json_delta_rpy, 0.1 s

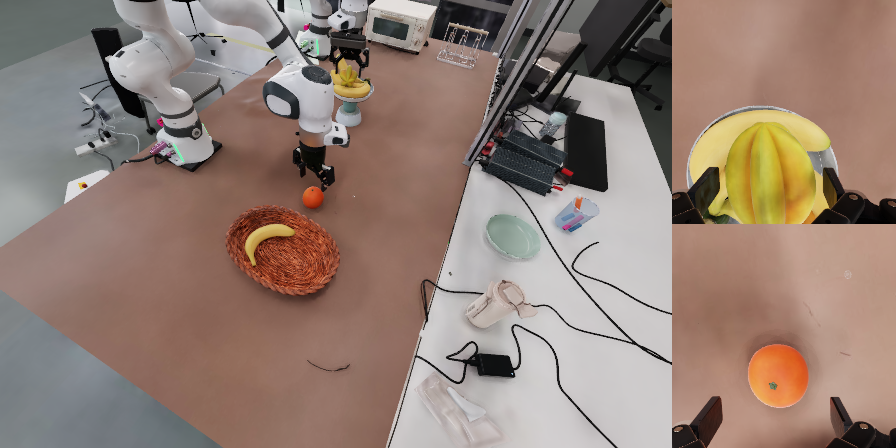R 524 -522 102, 0 0 -100, 98 -22 0, 89. L 413 -37 220, 0 1 -100, -96 -26 0, 87. Camera 837 -1081 768, -21 54 -81, 90 44 6

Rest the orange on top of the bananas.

{"left": {"position": {"x": -0.1, "y": 0.0, "z": 8.7}, "grip": 0.97}}
